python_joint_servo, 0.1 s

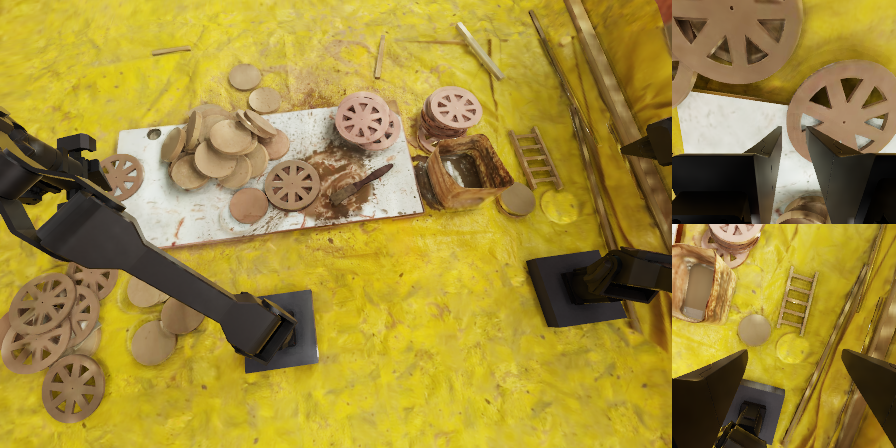R joints -18 66 70 -79 -9 -32, 212 -351 210, 28 8 -96, 25 -97 0, 86. L joints 47 140 125 -75 0 -52, 329 654 50, 1 0 -100, 99 15 1, 22. Camera 14 189 609, 30 -3 -95, -13 -99 -1
right.servo_j([-0.321, 1.160, 1.222, -1.379, -0.163, -0.554])
right.gripper.move(0.086)
left.servo_j([0.814, 2.438, 2.182, -1.303, 0.008, -0.911])
left.gripper.move(0.022)

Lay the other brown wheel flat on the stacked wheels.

left.servo_j([0.814, 2.437, 2.163, -1.283, 0.008, -0.915])
left.gripper.move(0.023)
